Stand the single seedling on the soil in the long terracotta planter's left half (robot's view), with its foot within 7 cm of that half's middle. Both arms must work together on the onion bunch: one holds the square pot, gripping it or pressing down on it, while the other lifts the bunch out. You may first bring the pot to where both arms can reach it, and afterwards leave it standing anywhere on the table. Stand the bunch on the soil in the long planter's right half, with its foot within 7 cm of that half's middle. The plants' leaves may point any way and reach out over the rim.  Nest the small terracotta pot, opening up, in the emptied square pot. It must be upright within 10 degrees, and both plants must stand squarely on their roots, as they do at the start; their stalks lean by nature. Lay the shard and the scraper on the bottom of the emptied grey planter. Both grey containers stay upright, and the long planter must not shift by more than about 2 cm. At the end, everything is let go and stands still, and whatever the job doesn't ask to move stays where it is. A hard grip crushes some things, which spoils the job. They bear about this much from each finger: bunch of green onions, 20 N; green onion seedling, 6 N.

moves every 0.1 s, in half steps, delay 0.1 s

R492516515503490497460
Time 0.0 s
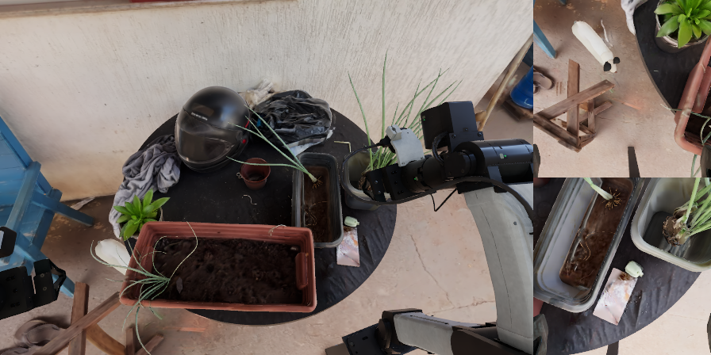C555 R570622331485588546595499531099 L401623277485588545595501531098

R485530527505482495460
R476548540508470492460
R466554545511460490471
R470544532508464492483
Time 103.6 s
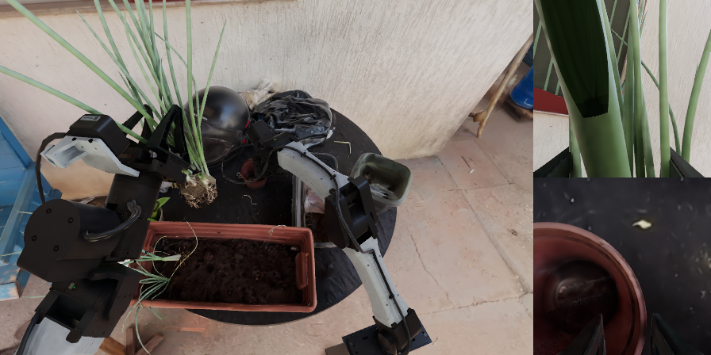C555 R506683385492591541598499520030 L468562322518464591593476472051

R502496507
R502496507
R501496506
R501498504
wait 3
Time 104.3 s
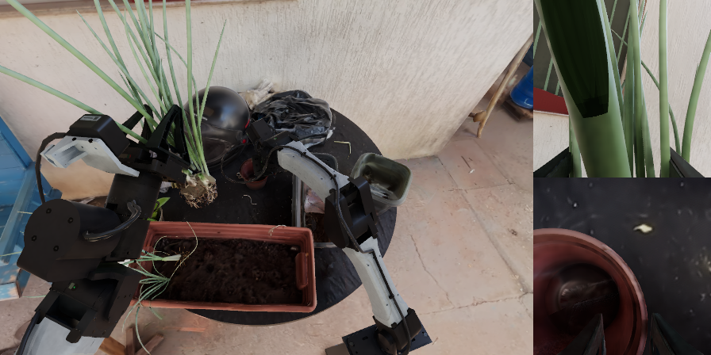C555 R505683385492591541598499520030 L468562322518464591593476472051

R502502500500500500470
R502500500500500502470
R502500500500500502492
R503504495
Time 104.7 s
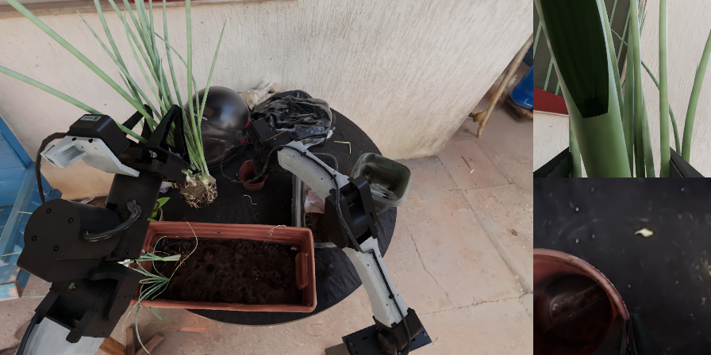C555 R505683386491590542598500521005 L468562322518464591593476472051

R501504494
R501504494
R501504494
R501502496
R501502496
R501502496
R501502496
R501502496
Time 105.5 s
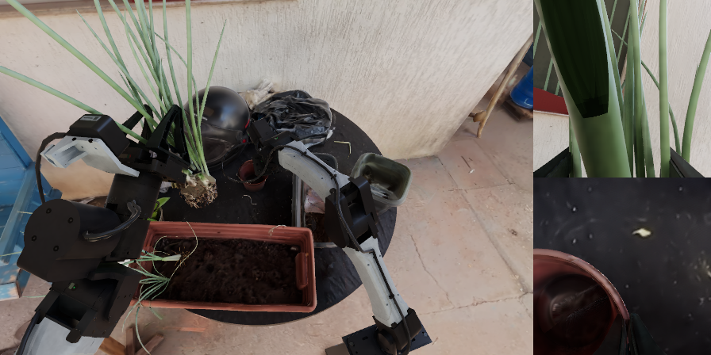C555 R506683386491590542598500520005 L468562322518464591593476472051

R501502496
R501502496
R501502496
R501502496
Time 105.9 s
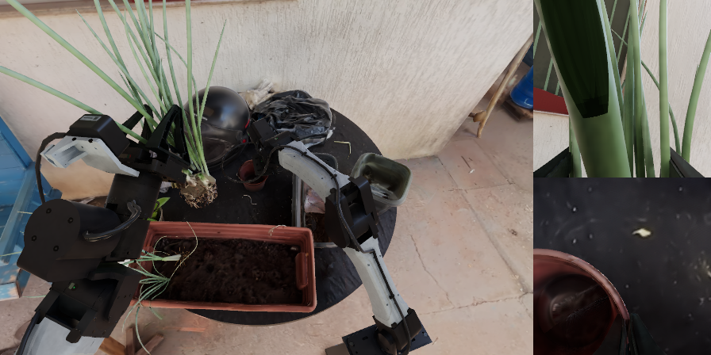C555 R506683386491590542598500520005 L468562322518464591593476472051

hold
R503472497502500500496
R503442497506500501496
R502442500505500503496
R509416504511506507496
R517390508514512510496
R524370510518516512496
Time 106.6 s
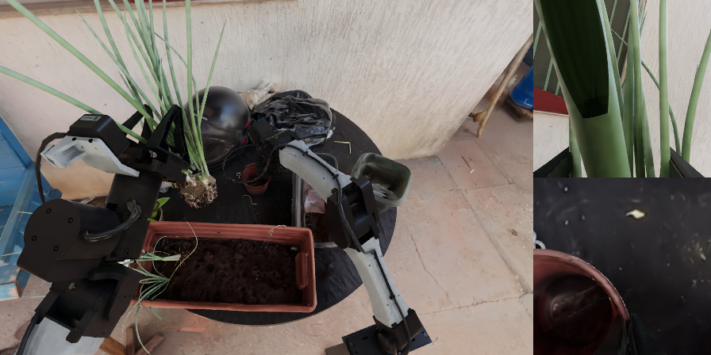C555 R508682382494593537598498520005 L468562322518464591593476472051

R533356516521522515496
R546354515521528515496
R553360511519532515496
R540384514520528513496
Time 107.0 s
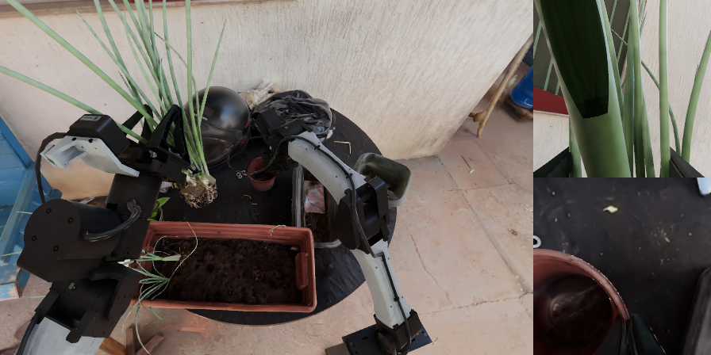C555 R514672380496593537599499514005 L468562322518464591593476472051

R544392513518528511496 L511512498500504500500
R554394507516528510496 L520524494500508500500
R567388506518532511496 L530540495500510500500
R553392511522528509496 L532546497496510501500
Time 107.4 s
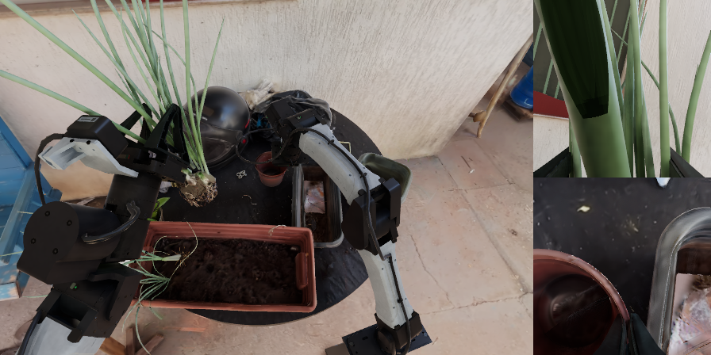C555 R523663378499594535600501501005 L467562322518462591593476472051

R558398506520528509496 L541554493495514503500
R564412497515528506496 L553560486498518501500
R580418492511530505496 L561572484498522501500
R564428497513524505496 L553560486495520503500
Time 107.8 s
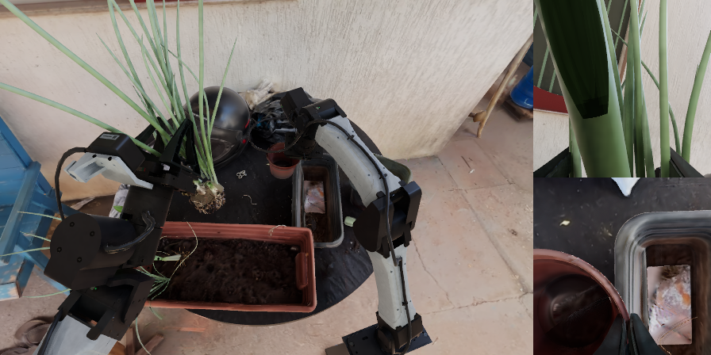C555 R532654377501593537599503489005 L471569322521461590592476468051

R567434495512524503496 L553560486495518503500
R573440489508526502496 L554560482498518501500
R584440485506530501496 L562574482498520501500
R567444494510526502496 L550566487495518503500
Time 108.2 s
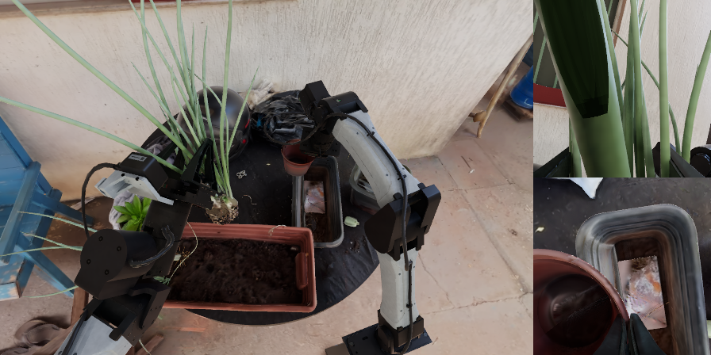C555 R541649375504594535598503480005 L477576320526461588590476463051

R568444492510524502496 L552570490495518503500
R574448485508524500496 L556576489495520503500
R587450482506526499496 L566592491493522504500
R566452489510522500496 L558588498490518506500
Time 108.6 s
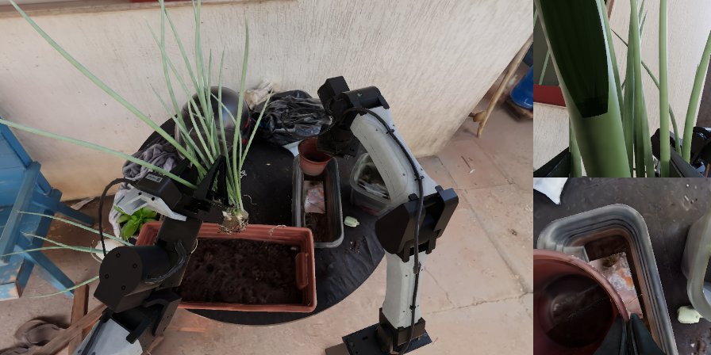C555 R554646371509595530594502467005 L482583317532458585586476456051

R566454489508522500496 L560588498488518505500
R572458484506522499496 L563584493491520504500
R587458482506526501496 L573590489493524504500
R569458488510522500496 L562584492490520506500
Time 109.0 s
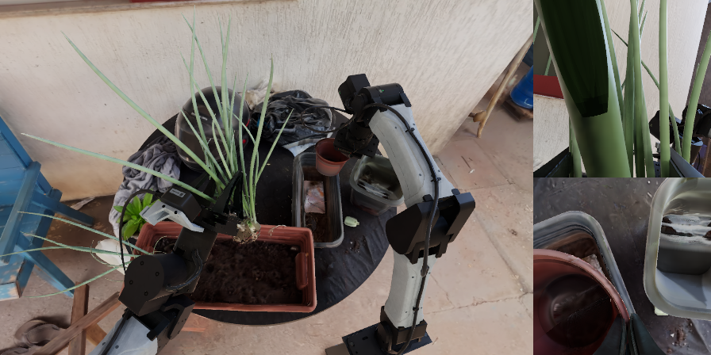C555 R564644369512596527591501458005 L488590316536459584584476451051

R565460485508522500496 L562584492490520508500
R568466481506524501496 L561578488492522506500
R583472479502530500496 L567584485493526504500
R565470485506524501496 L558578489492522506500
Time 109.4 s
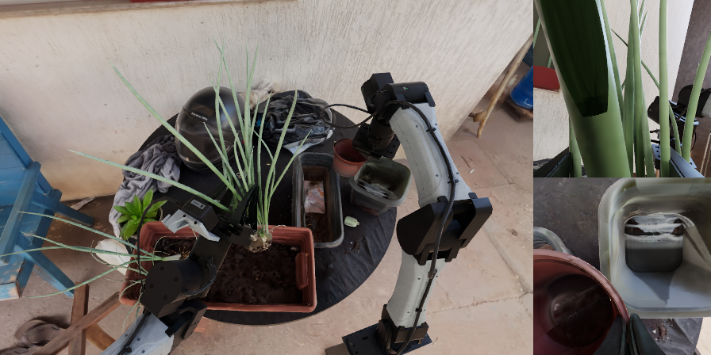C555 R578643365515596522585499447005 L496599315544459580579476444051

R559474487508518500496 L547580491490516506500
R555478486510514500496 L535574490492512506500
R559478487510514500496 L531574491492510506500
R553478492511510498496 L530572493492508506500
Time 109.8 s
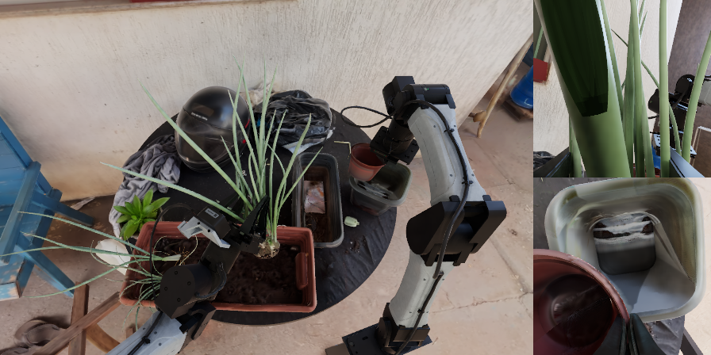C555 R588644361517597516578497438005 L500606314548459578577476441051

R540476497511506498496 L529564492492508506500
R531480499511504498496 L525560492492508506500
R527480500511502498496 L520556493492506506500
R522480501511502498496 L518556494492506506500
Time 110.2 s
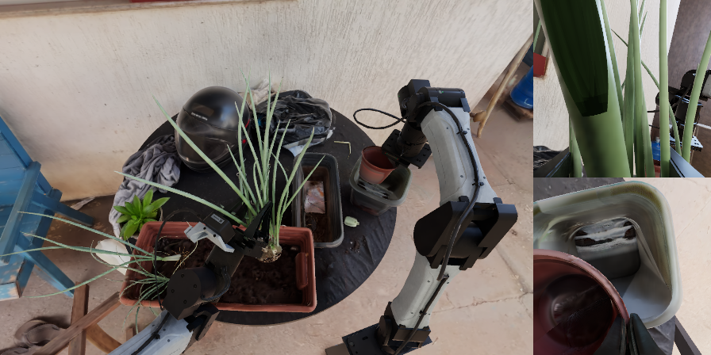C555 R595645360517598514575497434005 L501610314549460578576476440051

R520478503513502499496 L518554494492506506500
R519476505513502497496 L518554492492506506500
R520476503513502497496 L518554492493506504500
R520476503511502496496 L518554492493506504500
